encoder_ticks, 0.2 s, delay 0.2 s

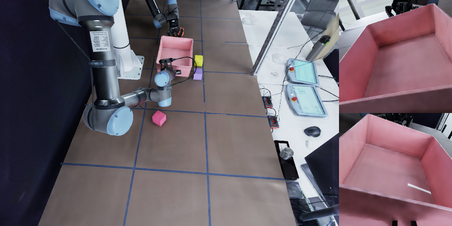R joints 29 -80 90 0 108 -7, 378 -165 129, 18 81 -56, 97 -4 26, 20. L joints -30 -102 -88 -182 -109 7, 378 176 127, 16 -81 -57, -97 -2 -25, 20. Camera 412 -1133 1017, -4 58 -82, 100 7 0
2381,1137,3074,2044,3274,1969,20,1704,890,1045,-26,804,2131,20

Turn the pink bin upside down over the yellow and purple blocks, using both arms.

2413,1157,3049,2149,3333,2036,20,1672,867,1075,-138,752,2057,20
